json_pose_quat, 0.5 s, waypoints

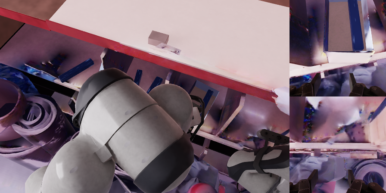R 427 -275 131, 33 -1 -94, -4 -100 0, 59. L 486 52 113, 41 -6 -91, -24 -97 -4, 56. Camera 43 58 1047, 48 16 -86, 33 -95 0
{"right": {"position": [0.427, -0.275, 0.131], "rotation": [0.002, 0.985, -0.020, 0.169], "gripper": 0.059}, "left": {"position": [0.486, 0.052, 0.113], "rotation": [0.007, 0.969, -0.120, 0.215], "gripper": 0.056}}

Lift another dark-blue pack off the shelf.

{"right": {"gripper": 0.060}, "left": {"position": [0.408, 0.235, 0.133], "rotation": [-0.021, 0.986, -0.138, 0.090]}}
